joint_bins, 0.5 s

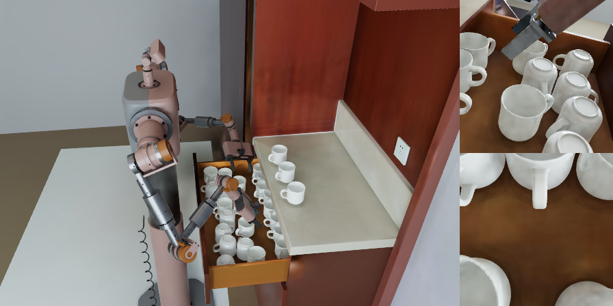R joints 112 -71 -125 -109 8 87 38, 426 -240 159, 57 1 -82, 0 -100 -1, 78. L joints -96 -81 125 -103 -76 58 53, 394 10 263, 2 -97 -23, -97 -7 21, 78. Camera 111 -1554 1440, 12 82 -56, 99 -14 0

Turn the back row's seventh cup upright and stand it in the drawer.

done
